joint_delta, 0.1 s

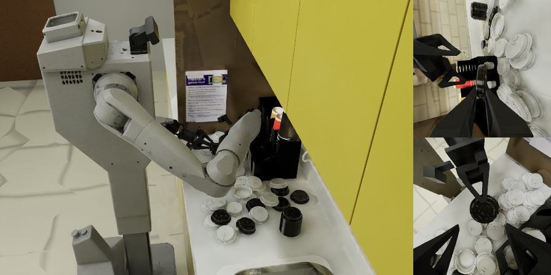R joints -60 -35 77 99 -10 -14 84, 440 27 186, -45 35 -82, 69 71 -8, 89. L joints -36 6 -10 -129 -91 -15 18, 387 74 148, 86 -44 -27, -24 12 -96, 16. Camera 126 -1529 1305, 12 82 -56, 99 -15 0

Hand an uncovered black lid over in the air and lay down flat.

R507429503547515527490501 L453502524481505513504497
